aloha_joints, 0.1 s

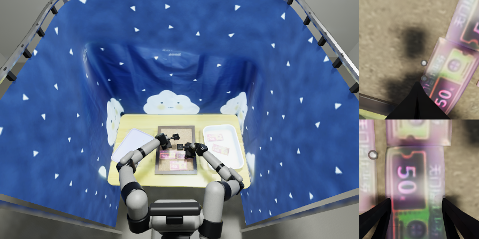R joints -24 33 -41 -98 -18 30 -66, 464 -66 20, 0 42 -91, 100 0 -1, 59. L joints -52 21 -63 -75 13 53 -44, 512 67 54, 7 -17 -98, -94 -34 -1, 0. Camera -112 -25 1343, 56 0 -83, -2 -100 -1
[-0.914, 0.371, -1.095, -1.313, 0.221, 0.927, -0.773, 0.00, -0.427, 0.580, -0.717, -1.715, -0.311, 0.532, -1.154, 0.65]

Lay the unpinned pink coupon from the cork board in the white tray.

[-0.914, 0.371, -1.095, -1.313, 0.221, 0.927, -0.773, 0.00, -0.436, 0.593, -0.713, -1.744, -0.300, 0.554, -1.165, 0.61]
